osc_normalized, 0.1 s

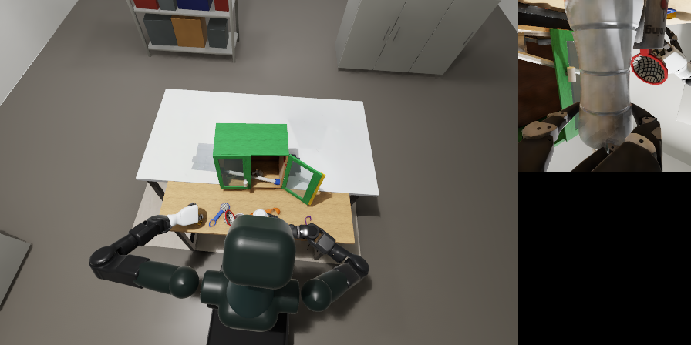R 315 -14 148, 59 81 -1, -81 59 0, 56, tips 22 57 204, 18 131 202, 3 69 135, -20 76 137, -43 84 138. L 337 312 39, 43 -4 -90, 17 -98 13, 49, tips 5 79 186, 9 148 181, 20 97 133, 42 104 129, 65 111 125. Camera -82 -16 1277, 49 2 -87, 9 -100 2

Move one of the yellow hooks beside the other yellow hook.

[0.006, -0.002, 0.020, 0.000, 0.000, 0.000, 0.76, 0.000, 0.000, 0.000, 0.000, 0.000, 0.000, 0.000, 0.000, 0.000, 0.000, 0.000, 0.000, 0.000, 0.000, 0.000, 0.004, 0.003, 0.003, 0.006, -0.017, -0.042, -0.23, 0.000, 0.000, 0.000, 0.000, 0.000, 0.000, 0.000, 0.000, 0.000, 0.000, 0.000, 0.000, 0.000, 0.000, 0.000]
